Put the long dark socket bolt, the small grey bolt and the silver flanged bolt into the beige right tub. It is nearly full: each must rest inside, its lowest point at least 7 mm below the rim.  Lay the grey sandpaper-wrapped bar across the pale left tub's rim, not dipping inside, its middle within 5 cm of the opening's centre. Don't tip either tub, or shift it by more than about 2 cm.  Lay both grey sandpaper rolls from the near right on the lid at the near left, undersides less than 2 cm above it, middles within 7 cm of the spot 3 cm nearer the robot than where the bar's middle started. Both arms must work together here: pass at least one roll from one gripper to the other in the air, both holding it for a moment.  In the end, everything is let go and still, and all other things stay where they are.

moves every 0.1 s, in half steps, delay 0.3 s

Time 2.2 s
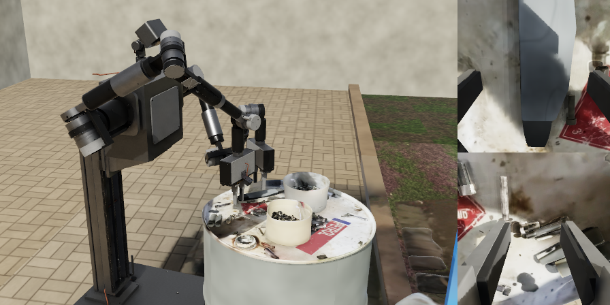C520 R508699658502600500441501419029e461569604 L528704709500600501540501408063e501692765

R495510508
R492506503
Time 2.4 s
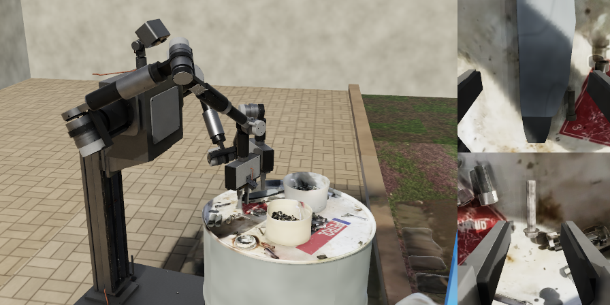C520 R512704663502600501439502420029e466574608 L528704709499600501539501408063e503692766

R492504503
R493504505
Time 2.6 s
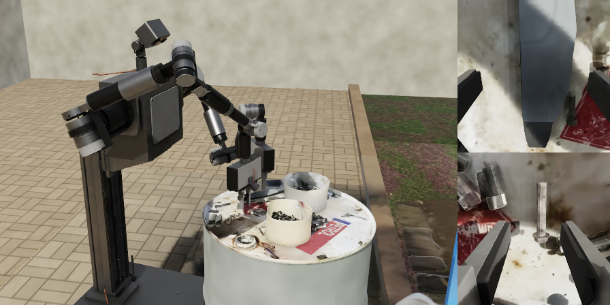C520 R513705664502600501439501420029e467575610 L528704709500600501539501408063e505691767

R497504503
hold
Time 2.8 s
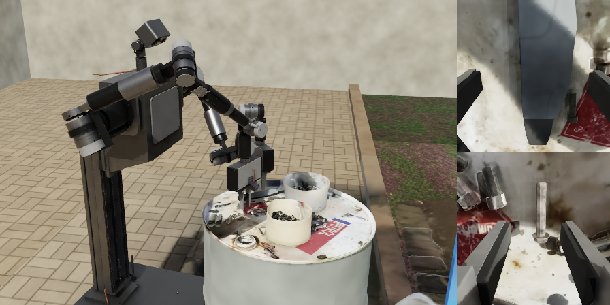C520 R513705664502600501439501420029e467575610 L528704709499600501539501408063e505691768

hold
hold
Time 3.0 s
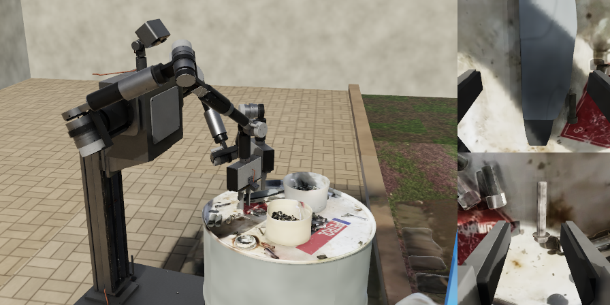C520 R513705664501600500440501420029e467575610 L528704709499600501539501408063e506691768

hold
R498516494 L505518496
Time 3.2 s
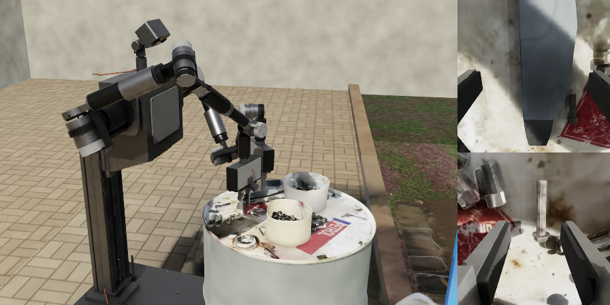C520 R513706664501600500440501420029e467575610 L528704709499600501539501408063e506691768

R498532490501498502500 L512536493
R499538492 L508542499e520508537
R499538496 L503540501e523506541
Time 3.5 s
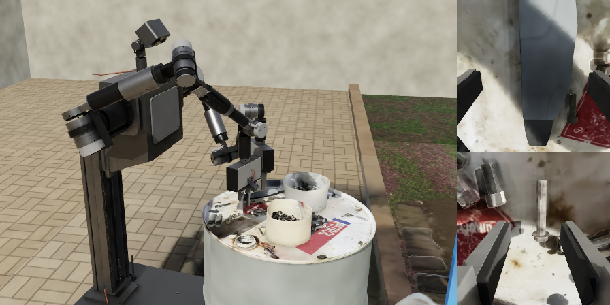C520 R513706664501600500440501420029e467576610 L528705709500600500539501408063e506691769

R497528499 L503530503
R498520501e509524490 L501520502
